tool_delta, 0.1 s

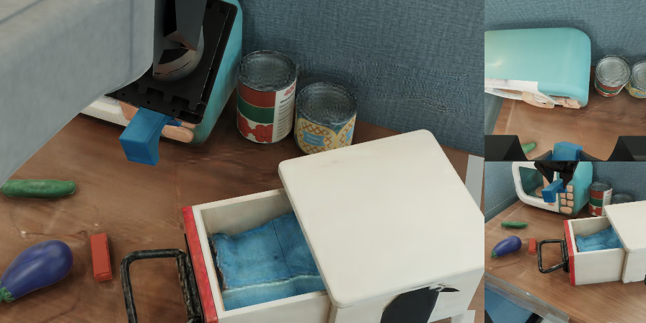R -74 446 442, -4 75 66, 95 23 -21, 30. Camera 589, 0 76 65, 100 0 0

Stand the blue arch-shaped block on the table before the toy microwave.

R485491543499504521470
